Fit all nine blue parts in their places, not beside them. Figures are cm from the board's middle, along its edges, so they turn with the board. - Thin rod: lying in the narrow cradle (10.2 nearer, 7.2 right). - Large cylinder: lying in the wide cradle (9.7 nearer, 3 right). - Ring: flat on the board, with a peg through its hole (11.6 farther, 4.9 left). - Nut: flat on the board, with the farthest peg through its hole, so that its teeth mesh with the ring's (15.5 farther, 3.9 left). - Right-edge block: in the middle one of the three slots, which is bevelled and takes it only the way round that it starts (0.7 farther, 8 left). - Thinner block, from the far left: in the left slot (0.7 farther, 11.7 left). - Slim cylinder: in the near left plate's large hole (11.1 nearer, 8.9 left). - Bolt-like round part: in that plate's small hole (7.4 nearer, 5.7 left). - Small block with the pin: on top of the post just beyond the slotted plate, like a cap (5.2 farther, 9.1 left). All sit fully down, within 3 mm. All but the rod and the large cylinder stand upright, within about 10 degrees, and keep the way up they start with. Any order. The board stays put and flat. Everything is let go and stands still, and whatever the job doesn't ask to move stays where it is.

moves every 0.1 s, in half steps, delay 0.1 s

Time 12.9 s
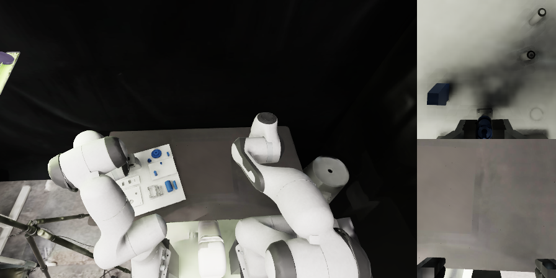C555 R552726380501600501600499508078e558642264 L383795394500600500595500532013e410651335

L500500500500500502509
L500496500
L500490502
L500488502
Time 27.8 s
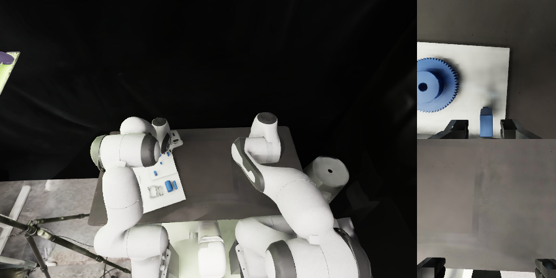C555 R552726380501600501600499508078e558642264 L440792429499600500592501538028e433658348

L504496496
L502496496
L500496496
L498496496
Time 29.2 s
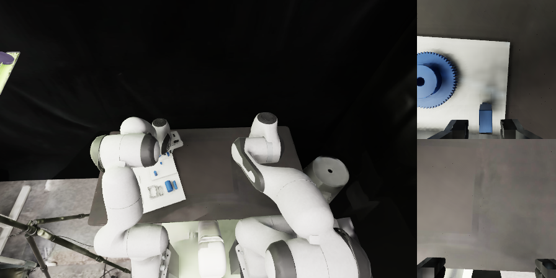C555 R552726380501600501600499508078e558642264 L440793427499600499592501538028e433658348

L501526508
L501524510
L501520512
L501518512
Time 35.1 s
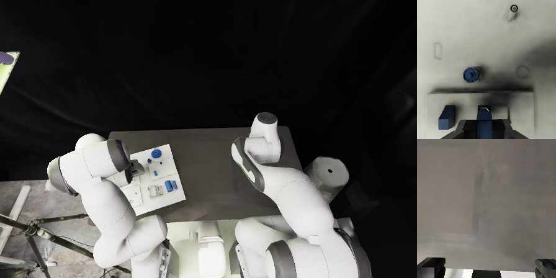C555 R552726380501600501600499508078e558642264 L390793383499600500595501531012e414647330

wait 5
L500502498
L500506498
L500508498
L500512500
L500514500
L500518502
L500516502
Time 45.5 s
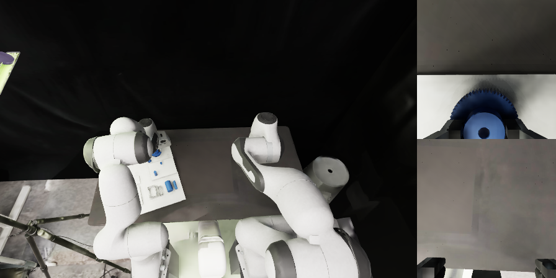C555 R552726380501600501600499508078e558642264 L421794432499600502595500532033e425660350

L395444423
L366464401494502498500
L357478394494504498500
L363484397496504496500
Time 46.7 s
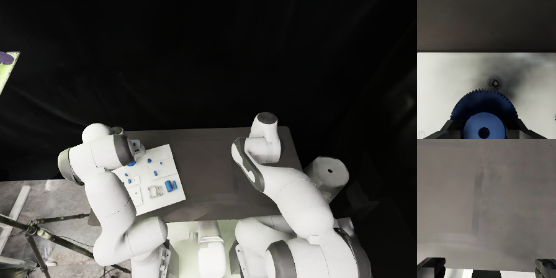C555 R552726380501600501600499508078e558642264 L388790413498600499595502533033e414653340

L504502494
L504502496
L504500496
L504500496
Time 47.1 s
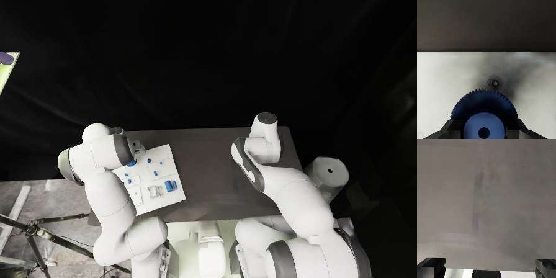C555 R552726380501600501600499508078e558642264 L388790413498600500595502532033e414653340

L504500496
L504500496
hold
hold
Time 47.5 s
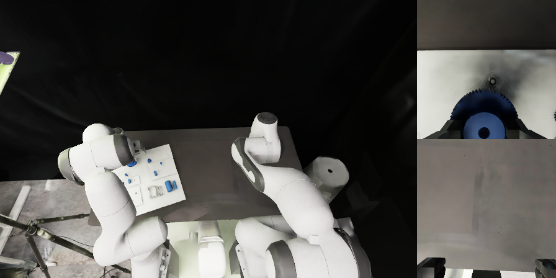C555 R552726380501600501600499508078e558642264 L389791412499600500595501531033e414653340

hold
hold
hold
hold
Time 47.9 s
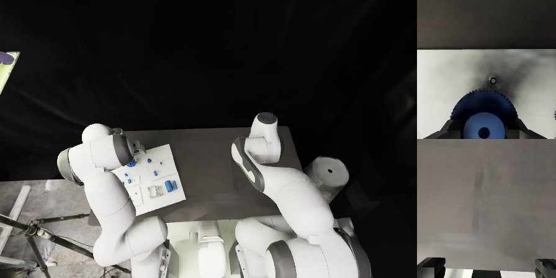C555 R552726380501600501600499508078e558642264 L389791412500600500595500532033e413653340

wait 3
L498502500
L498506500
L498510500
L498512500
L498516500
L498520500
L498518500
L498518502
L498516502
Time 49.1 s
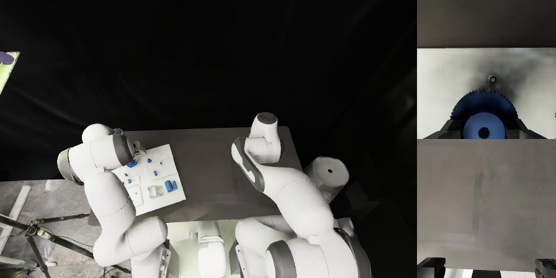C555 R552726380501600501600499508078e558642264 L389791412500600500595500531033e413654340

L498514502
L498512502
L498512502
L498512504
L498510504
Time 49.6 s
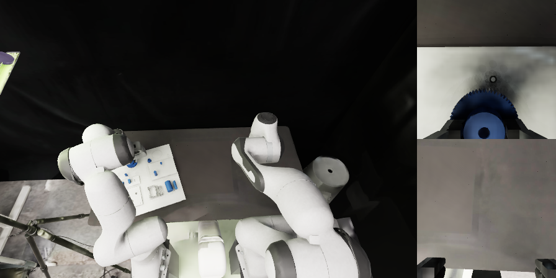C555 R552726380501600501600499508078e558642264 L389792412500600500595500531033e413654341

L498506504
L498504504
L500502502
L500502502
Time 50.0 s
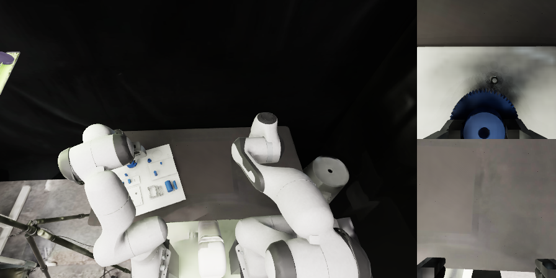C555 R552726380501600501600499508078e558642264 L389793412500600500595500532033e413655342

hold
L500496502
L500496502
L500496502
L500496502
L500496502
L500496502
L500500502
L500504502
L500506502
L500510502
L500514502
L500518502
L500520502
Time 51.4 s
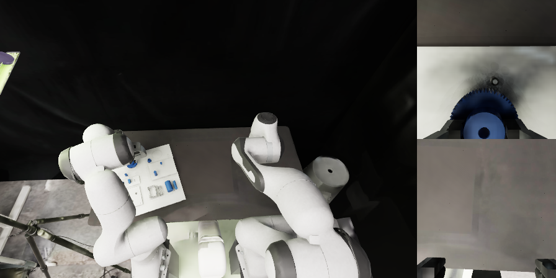C555 R552726380501600501600499508078e558642264 L388794412500600500595500532033e412655342

L500522502
L500518502
L500514502
L500510502
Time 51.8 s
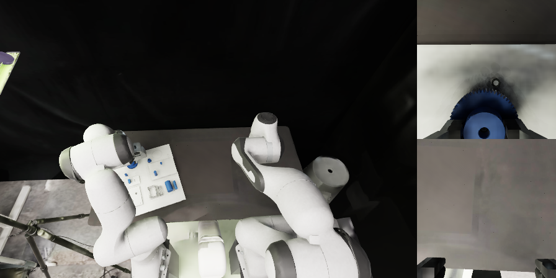C555 R552726380501600501600499508078e558642264 L388796412500600499595500532033e412656343

L500508502
L500506502
L500504502
hold
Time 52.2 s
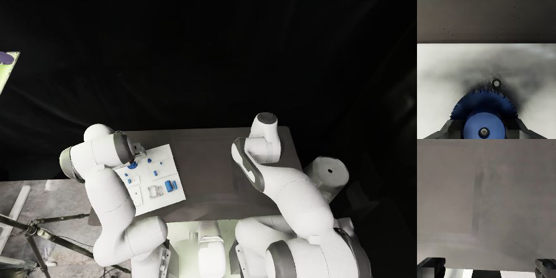C555 R552726380501600501600499508078e558642264 L388797412500600500595500532033e412657344

hold
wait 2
L500498502500500502514
L500498502500498500512
L500500500500498500509
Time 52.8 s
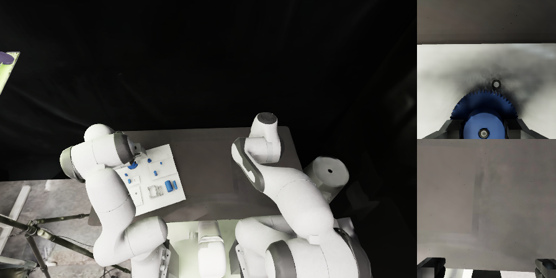C555 R552726380501600501600499508078e558642264 L388797412499600500595500531041e412657344

L500502494
L499502492
L499502492
L501502492
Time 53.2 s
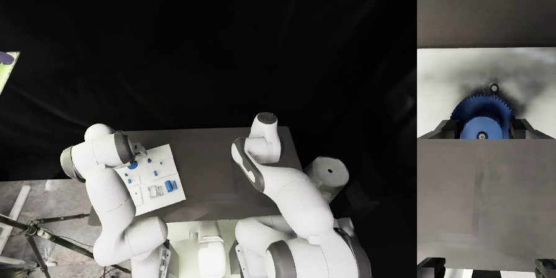C555 R552726380501600501600499508078e558642264 L388797413499600501595501531042e412657344

L500500494
L500490494
L500478494
L506458496
L514438497
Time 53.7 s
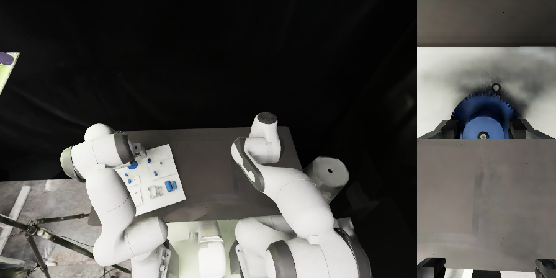C555 R552726380501600501600499508078e558642264 L388797413499600501595501532042e412657344

L546438505
L578446509
L615462516
L639476517
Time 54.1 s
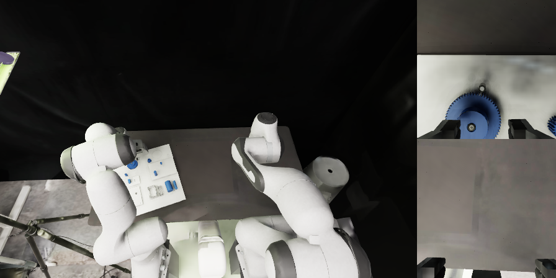C555 R552726380501600501600499508078e558642264 L393791415499600501595500533042e415655342

L623490512496502500495
L598498506496502500495
L554504500496500500491
L522510493
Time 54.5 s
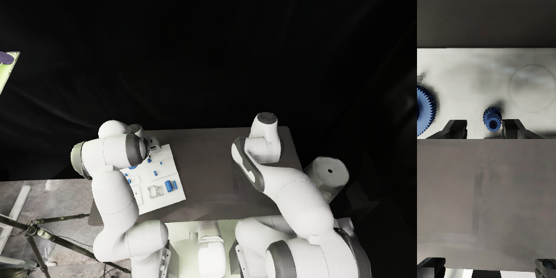C555 R552726380501600501600499508078e558642264 L411791419499600501595500532032e422654343

L503510492
L498508494
L498504496
hold
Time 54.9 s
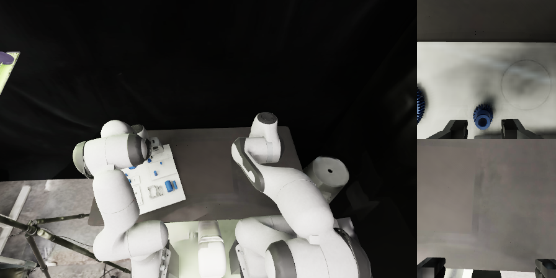C555 R552726380501600501600499508078e558642264 L413792418500600500595500532030e423654344

hold
hold
hold
hold
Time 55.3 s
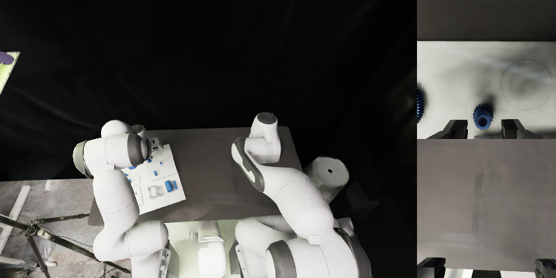C555 R552726380501600501600499508078e558642264 L413793418500600500595500532030e423654344

hold
hold
hold
hold
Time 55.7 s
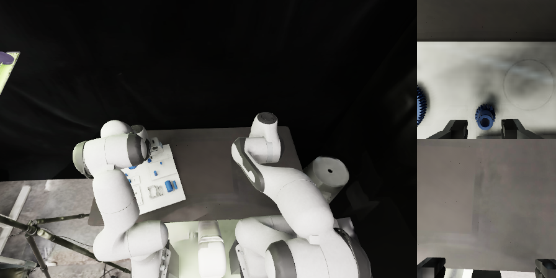C555 R552726380501600501600499508078e558642264 L412793418499600500595501532030e422655344

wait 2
L502504498
L502512498
L500518498
L500526500
L500526500
L500522504
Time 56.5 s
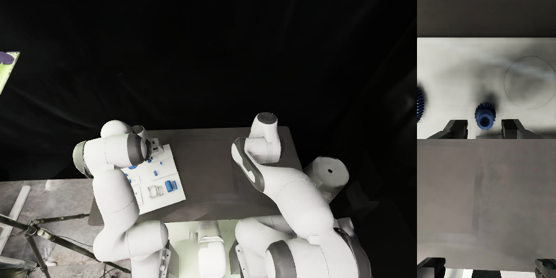C555 R552726380501600501600499508078e558642264 L413794417500600499595501532030e422655345

L499518508
L499512510
L499510510
L499508510
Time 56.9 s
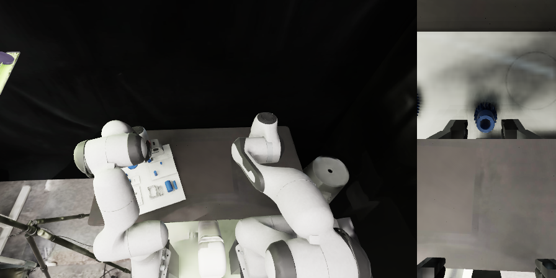C555 R552726380501600501600499508078e558642264 L413796417500600498595501532030e422656346

L499508510
L499508508
L500506506
L500504502
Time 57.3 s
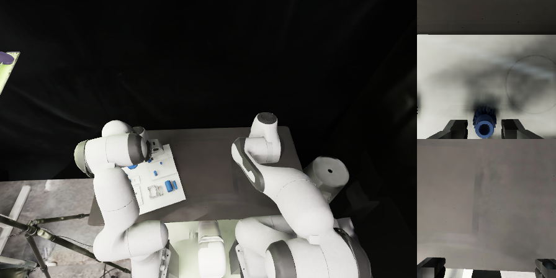C555 R552726380501600501600499508078e558642264 L413796418500600499595501532030e422657346

L500502502502500500495
L500500500502500500495
L498498500500500500491
L498498498500500500492
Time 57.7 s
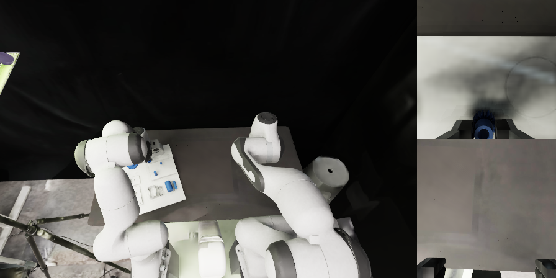C555 R552726380501600501600499508078e558642264 L413797418500600500595500532020e422657347

L500498498500500500491
L500498498500500500494
L500498498500500500495
L500498498500502500495
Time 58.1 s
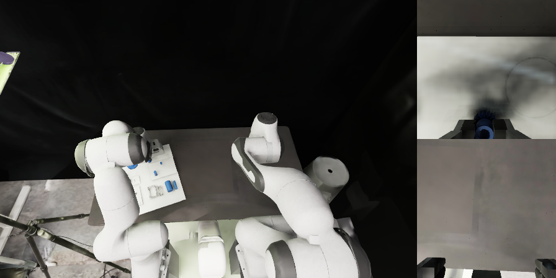C555 R552726380501600501600499508078e558642264 L413797418500600500595500532014e422657347

L500500498500502500506
hold
hold
hold
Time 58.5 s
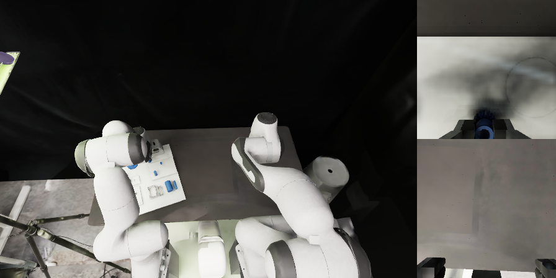C555 R552726380501600501600499508078e558642264 L413797418500600500595500532014e422657347

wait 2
L500492498
L500482498
L494454500
L486428499
L454424503
L426432503
L393452505
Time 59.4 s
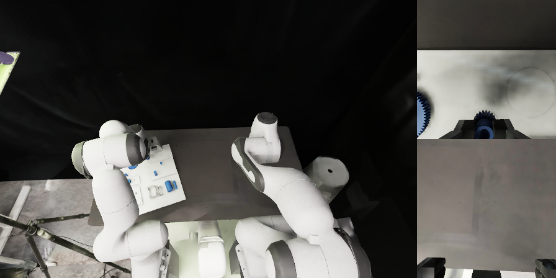C555 R552726380501600501600499508078e558642264 L409791420499600502595500532014e421655344

L375472510
L391492513494500498500
L413506514494500498500
L453522515494502498500
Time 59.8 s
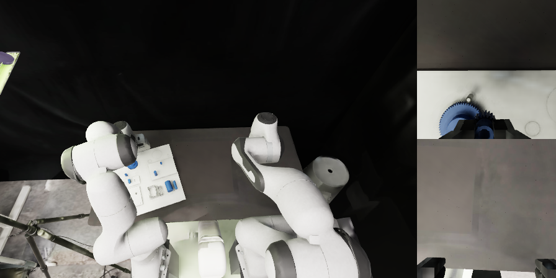C555 R552726380501600501600499508078e558642264 L392786421498600502595501532014e415653341

L481532513494502498500
L499530512494502498500
L501524510
L501514510
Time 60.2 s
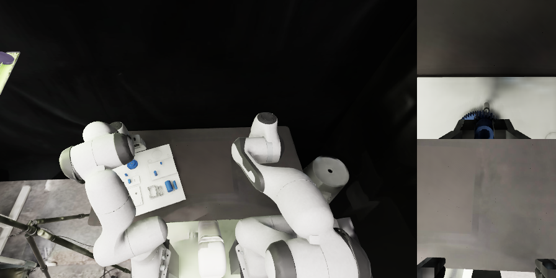C555 R552726380501600501600499508078e558642264 L387789421499600501595501532014e413656343

L501506510
L501502510
L501502510
L501502508
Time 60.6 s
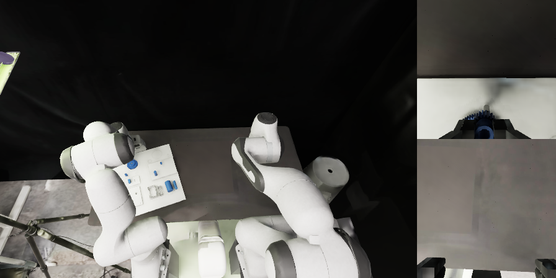C555 R552726380501600501600499508078e558642264 L387790422499600501595501532014e412657344

L504504504
hold
hold
hold
